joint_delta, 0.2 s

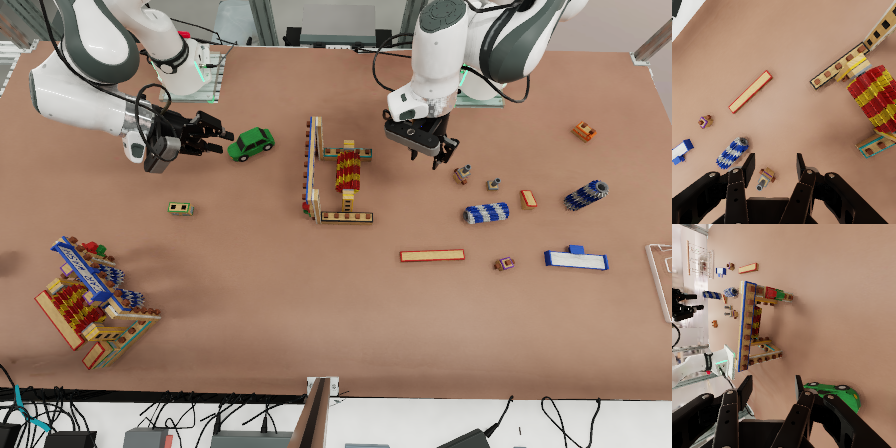R joints 45 -8 -31 -142 51 123 -33, 392 -262 245, -17 69 -71, 17 -69 -71, 57. L joints -27 -3 -11 -131 17 129 -13, 432 243 240, 18 16 -97, -58 -77 -24, 57. Camera 839 24 935, -32 0 -95, -1 100 0

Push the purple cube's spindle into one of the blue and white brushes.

R489475508480489506503501 L509460520471458473608501
